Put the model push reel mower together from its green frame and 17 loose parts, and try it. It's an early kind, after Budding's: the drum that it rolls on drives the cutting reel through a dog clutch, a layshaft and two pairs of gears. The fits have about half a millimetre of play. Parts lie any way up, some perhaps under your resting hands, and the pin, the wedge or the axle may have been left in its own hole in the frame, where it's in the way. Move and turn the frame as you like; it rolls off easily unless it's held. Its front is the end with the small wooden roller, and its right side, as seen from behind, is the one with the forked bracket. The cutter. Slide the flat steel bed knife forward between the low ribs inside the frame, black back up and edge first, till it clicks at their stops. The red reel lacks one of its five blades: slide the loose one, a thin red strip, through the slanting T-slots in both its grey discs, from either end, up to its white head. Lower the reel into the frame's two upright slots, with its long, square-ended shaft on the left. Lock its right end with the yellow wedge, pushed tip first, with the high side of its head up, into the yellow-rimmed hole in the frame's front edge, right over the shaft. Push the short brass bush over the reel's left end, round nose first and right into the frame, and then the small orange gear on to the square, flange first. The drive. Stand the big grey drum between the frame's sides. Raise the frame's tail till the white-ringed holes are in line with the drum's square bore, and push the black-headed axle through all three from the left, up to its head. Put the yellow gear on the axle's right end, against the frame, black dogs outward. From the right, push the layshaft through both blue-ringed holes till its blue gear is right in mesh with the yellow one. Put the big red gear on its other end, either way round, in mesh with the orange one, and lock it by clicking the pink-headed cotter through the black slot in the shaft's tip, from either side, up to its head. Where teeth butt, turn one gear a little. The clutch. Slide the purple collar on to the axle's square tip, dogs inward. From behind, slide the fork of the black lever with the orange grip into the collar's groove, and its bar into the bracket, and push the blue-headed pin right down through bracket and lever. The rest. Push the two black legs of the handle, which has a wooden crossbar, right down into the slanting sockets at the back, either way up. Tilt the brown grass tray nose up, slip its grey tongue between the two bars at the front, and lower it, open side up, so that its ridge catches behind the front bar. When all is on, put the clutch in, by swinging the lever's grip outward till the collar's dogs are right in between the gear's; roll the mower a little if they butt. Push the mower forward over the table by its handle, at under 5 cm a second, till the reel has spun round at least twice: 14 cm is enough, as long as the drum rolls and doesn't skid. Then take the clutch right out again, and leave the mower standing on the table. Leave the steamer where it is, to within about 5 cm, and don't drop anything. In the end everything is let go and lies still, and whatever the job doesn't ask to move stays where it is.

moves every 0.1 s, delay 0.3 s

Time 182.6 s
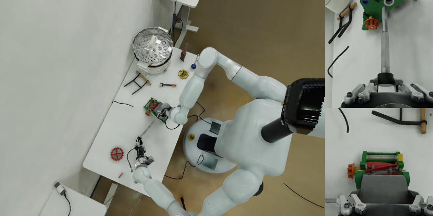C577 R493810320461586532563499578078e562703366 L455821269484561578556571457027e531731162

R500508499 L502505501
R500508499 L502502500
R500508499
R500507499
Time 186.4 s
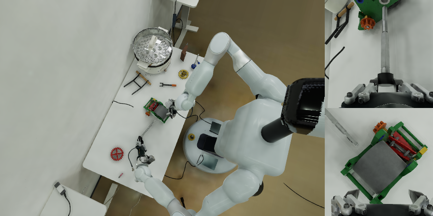C577 R511807319472596504483491598090e575689380 L456824270484560578556571457027e530733163

R512499506499482497500e506473501
R511498510500482498500
R511499506499482499500
R512500507499483499500e506479499
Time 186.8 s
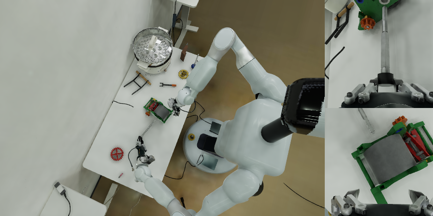C577 R515807320476597495456494590090e579684382 L456824270484560578556571457027e530733163

R512501506498482499500e501474495
R507504506499481500500
R505508505499482500500
R502509503499490500500e488488488
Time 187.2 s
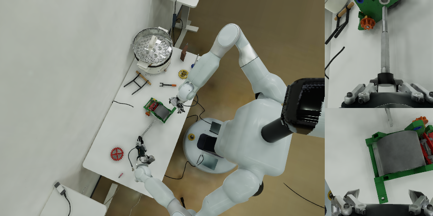C577 R520808321480597485433497574090e581677383 L456824270484560578556571457027e530733163

R499508502e485487485
R499507502
R499507500
R499507499e488495489
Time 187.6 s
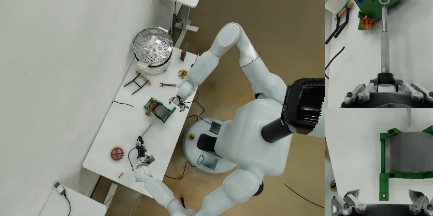C577 R521812322482596481422498563090e578672379 L456824270484560578556571457027e530733163

R499508498e486493486
R499505501
R499502501
hold
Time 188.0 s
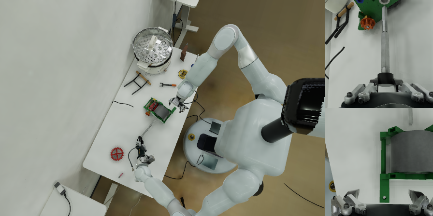C577 R521815321482597481422498562090e575671376 L456824270484560578556571457027e530733163

hold
hold
hold
R500500500500500500460
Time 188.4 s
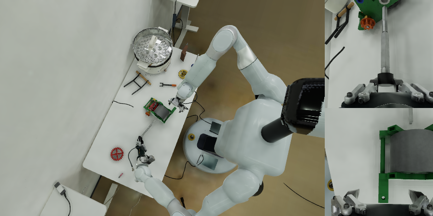C577 R520815321482597481422498562090e574670375 L456824270484560578556571457027e530733163

R500500500500499500460
R500500500500499500460
R500499500500500500476
R500499500500500500487
R500499500500500500495
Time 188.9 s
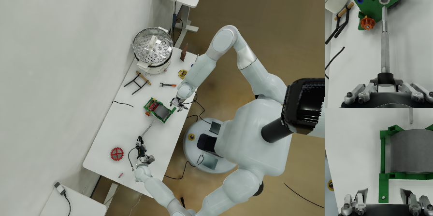C577 R521815321483597481422498562045e574670374 L456824270484560578556571457027e530733163

hold
hold
hold
hold
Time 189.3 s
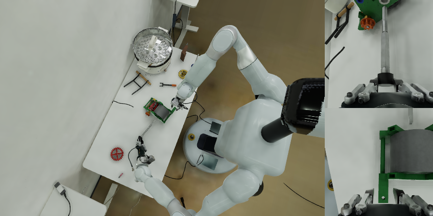C577 R520815321482597481422498562036e573671374 L456824270484560578556571457027e530733163

R499509500501500500500
R499516499
R500514498
R499512498e489503490
R497511498e488502489
R499511499
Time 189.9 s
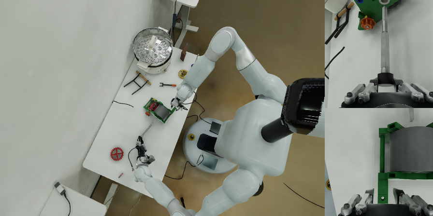C577 R520819321482597481422498562036e571673373 L456824270484560578556571457027e530733163

R499509499
R499507499
R499507499
R498508499
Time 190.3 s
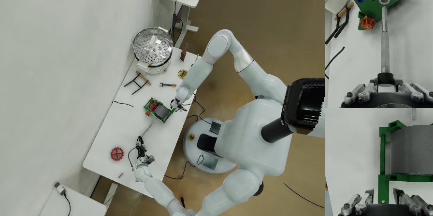C577 R519822321483597482422498562036e568674371 L456824270484560578556571457027e530733163

R499508498
R499505498
R499503499
hold
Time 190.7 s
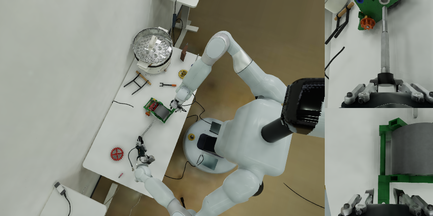C577 R519825320483597482422498562036e567676370 L456824270484560578556571457027e530733163

hold
hold
hold
R500500499501499500464
